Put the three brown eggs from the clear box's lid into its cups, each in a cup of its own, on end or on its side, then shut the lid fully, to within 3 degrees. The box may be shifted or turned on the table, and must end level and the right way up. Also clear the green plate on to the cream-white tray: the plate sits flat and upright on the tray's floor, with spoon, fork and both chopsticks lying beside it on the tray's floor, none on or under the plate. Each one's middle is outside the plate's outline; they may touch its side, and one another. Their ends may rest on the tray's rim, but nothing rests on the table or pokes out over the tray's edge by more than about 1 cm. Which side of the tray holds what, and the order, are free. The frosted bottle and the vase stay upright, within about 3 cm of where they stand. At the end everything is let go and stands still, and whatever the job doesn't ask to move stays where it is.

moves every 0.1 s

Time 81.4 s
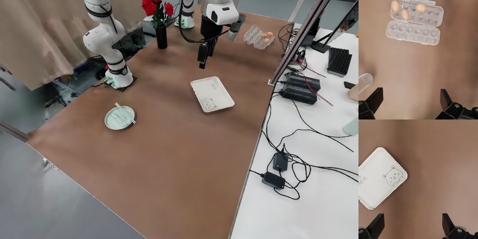C555 R523597386499600501456500410089e423539450 L641578635500600502455501411087e539532690

R487507498501501499460 L507512499500499500470
R474515497502502499460 L515525498500499499470
R469517496502502498460 L518529498500499499470
R460518498503502497460 L523536497500498498485
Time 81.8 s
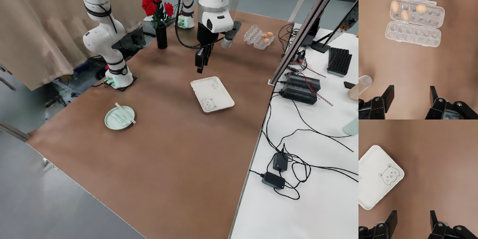C555 R519602384498600501454500411051e421537450 L644584634500600502455501410058e541532690

R455517501504502496469 L525537498
R451517503504502495476 L526539498500498497500
R460512505503501495489 L521529499500498497500
R460513506503501495500 L521530500500498497500
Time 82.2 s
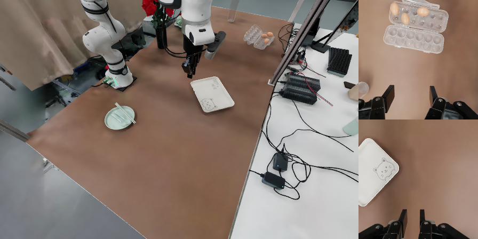C555 R507608382500600504452504412024e413534453 L651595633500600501457501410058e545534688

R459515506503502495500 L522530500500498497500
R456518504503502495500 L525534500500497497500
R463515504503502496500 L521528500500498497500
R462515504503502495500 L522530500501498497500
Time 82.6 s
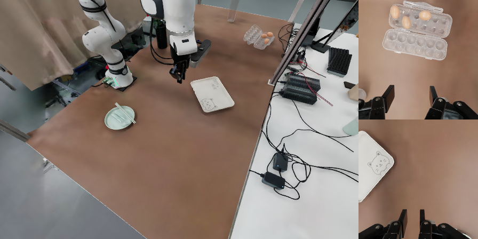C555 R496614381501600507450507414024e407531456 L657605632501600500458501409058e548535687

R462515504503502495500 L524532499501497497500
R459517503503502494500 L526535499501497497500
R465513504503501495500 L522528500501498497500
R464513504503501495500 L524530500501498497500
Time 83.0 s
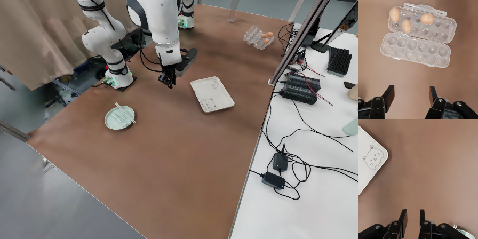C555 R486620379504599510448510415024e402529458 L662615631502600500459501409058e553538685

R463513504503502495500 L525531500501498496500
R460516503503502494500 L528534500501497496500
R467512503502502495500 L523528501501497496500
R465513503502502494500 L524530500502498497500
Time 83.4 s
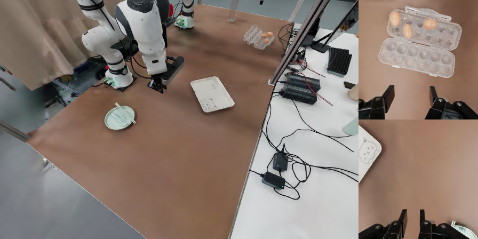C555 R475626378506599513446513417024e398529460 L668625631503600499461501408058e558541683

R465513503502502494500 L525531500502498496500
R461516503502502494500 L529533499501498496500
R468512503502502495500 L525526499501498496500
R467512503502502495500 L527528499501497497500
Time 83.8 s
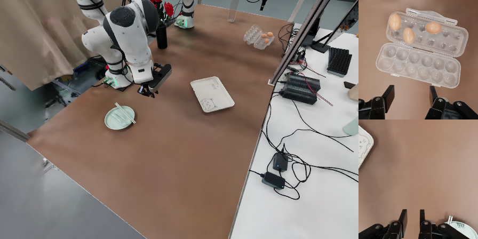C555 R464632377508599515444517419024e394528461 L673636630505600499462501408058e563545681

R466512503502502494500 L529529499501497497500
R463515502502502494500 L533532498501497496500
R469511503501502494500 L529526498501498496500
R468512502501502494500 L530528497502498496500
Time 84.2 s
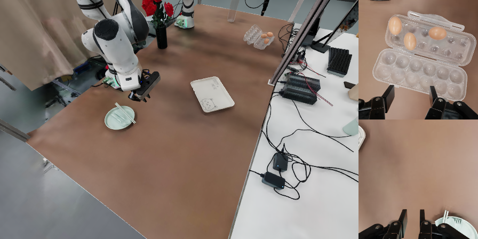C555 R454638375510598517442520421024e392528461 L679645630506600499464501407058e568550679

R467512502502502494500 L531529497502498496500
R464515502502503494500 L534532497502497496500
R471511502501502494500 L530526497501498496500
R470512501501502494500 L531529497501498496500
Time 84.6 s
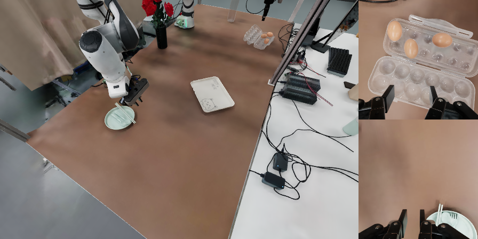C555 R444643374512597519441523423024e390528461 L684654629507600499465502406058e573555677

R469513501501502494500 L532530497501498496500
R465515500502503494500 L534533497501497496500
R471512500501502495500 L530526498501498496500
R470514499501503495500 L531528497501498496500
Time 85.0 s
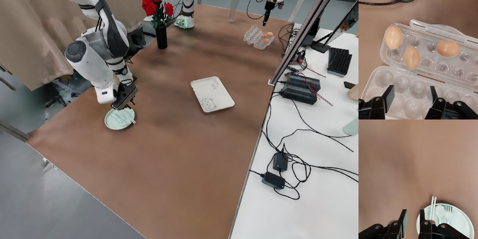C555 R432649374516596522440527425024e388528460 L691665629508600499467502406058e579564675

R470516498501503495500 L532530497501498496500
R466520496502503495500 L534533496501497496500
R472517496502502496500 L530527497501497496500
R470519494502502496500 L524517497501498496500
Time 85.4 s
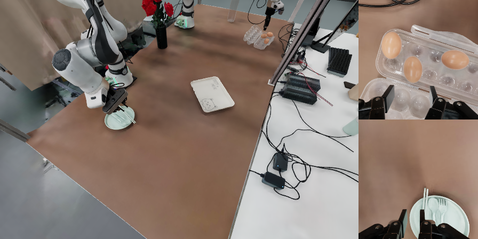C555 R422653373519595523438530427024e387528459 L696675628509600499468502405058e584572674

R469521493502502496500 L518506498501499497500
R465524493502503496500 L514497499501499497500
R471520494501502497500 L511493500502499497500
R470521493502502497500 L509494501502499498500
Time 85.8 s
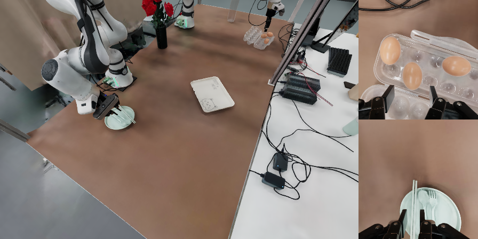C555 R412659372522594525437533430024e388529454 L699676627510599499468502405058e585575673

R469521493502502497500 L507496502
R465523491502503496500 L505498502
R471519490501503497500 L503500501
R468519488501503497500
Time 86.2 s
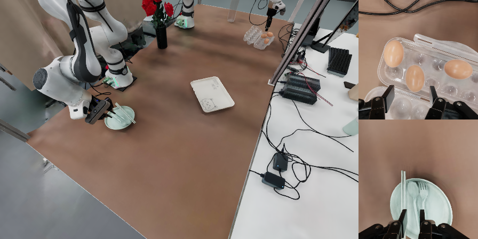C555 R402666372525593527436537432024e389530449 L700675628512599500469504405058e586576673

R467519487502502497500
R465521486502502497500
R470518488502502497500
R473517489502502497500
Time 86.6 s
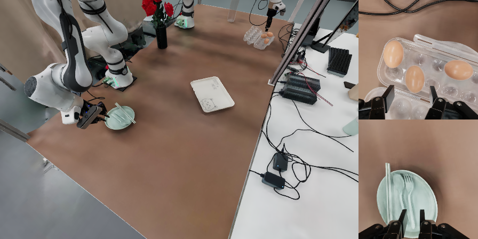C555 R393671371527592527435538434024e391532444 L700676628512599501469504405058e586576673

R477513490502501497500
R480511491502501497500
R483508491502501497500
R486507492502501497500
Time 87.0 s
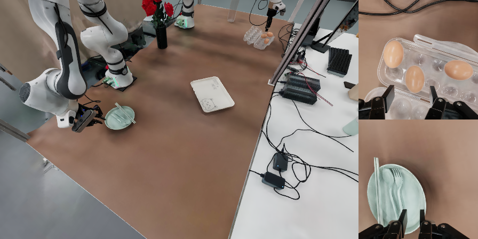C555 R386675369528592528434540436024e392535438 L700676628512599501469505405058e586576672

R489505492502500497500
R491504493
R491503493
R492503494
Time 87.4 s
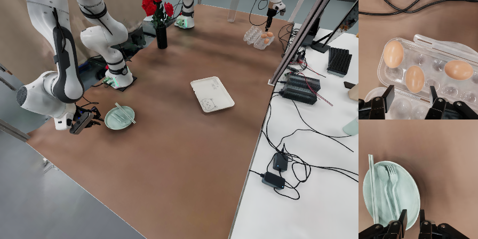C555 R383677369529591530435541437024e392537434 L700676628512599501469505405058e586576672

R492503494501501497500
R494502494
R495501494
R497500495
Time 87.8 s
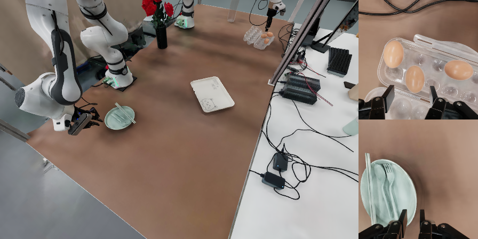C555 R381678368529591530434542438024e392538433 L700676628512599501469505405058e586576672

R499499495
R500498495
R500498495
R499499496
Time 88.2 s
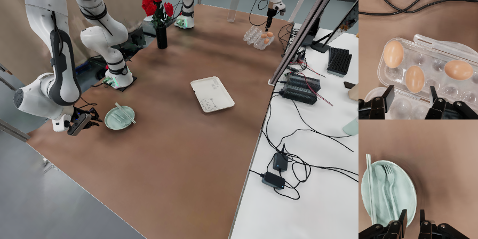C555 R381678368531590530435543438024e392538432 L700676628512599501469505405058e586576672

R499500497
hold
hold
hold
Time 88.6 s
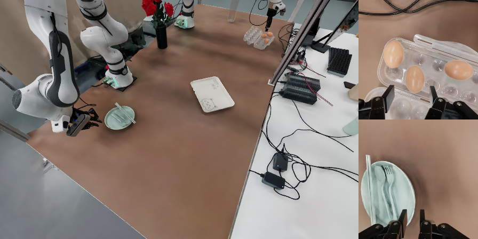C555 R381678367531590530435544438024e392539431 L700676628512599501469505405058e586576672

hold
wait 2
R504508503 L500511500
R508516504 L500523500
R510525507 L501533500
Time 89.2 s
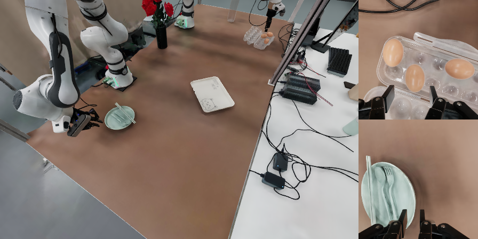C555 R382679367532590530435544438024e393539430 L699677628511599501469505405058e586577672

R511532510 L505540499
R511536512 L509542498
R510536514 L512542497499500497500
R507528512 L513530497498500497500
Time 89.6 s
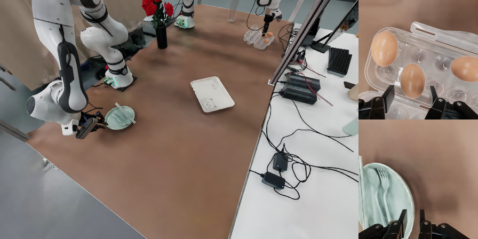C555 R385689369532589531436545438024e395542426 L698688628509600502469505405058e587581672

R504519509 L513518497498500497500
R502510506 L513508497498500497500
R501504504 L513503497499500497500
R501501503 L512502497499500497500
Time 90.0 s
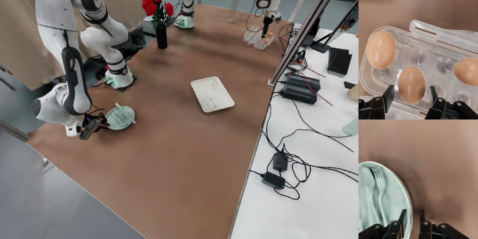C555 R386692371532589532436545438024e396544424 L699691628510599502469505405058e588583671

R501501503 L511503497
R501501503498500501477 L510504498499500498460
R501501504498500501477 L507505499499500499460
R502499504498500500478 L505504499499500499460
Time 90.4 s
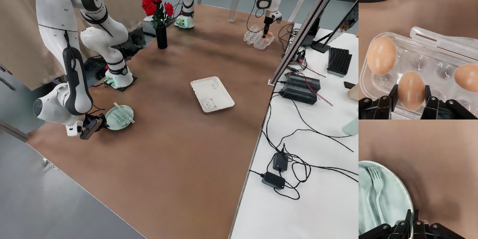C555 R386693371531590531435544438006e396544424 L701691628512599501469505405043e589585671

R501498502498500500494 L502502499500500500460
R500499501 L500502499500500500460
L499502500500500500460
L499502500
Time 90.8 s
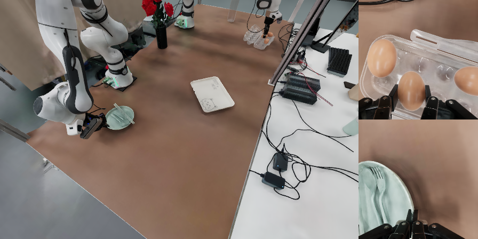C555 R386692371531590530435543437004e396543425 L702691628512599501469504405042e589585671

L499502500
L499502500
L499502500
L499502500
R500488501 L498483500500499501490
R500475501 L497465500500498501490
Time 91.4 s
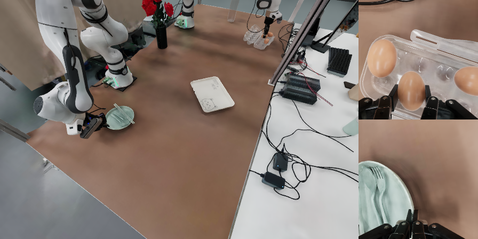C555 R386692371531590529435543437004e396542426 L702691628513599501469504405042e589585671

R512460505501495500496 L494448502499490503490
R524447511501490500496 L488434505499482505490
R538453517502489501497 L478439513499479506490
R547465521502491501497 L469451519498480506490
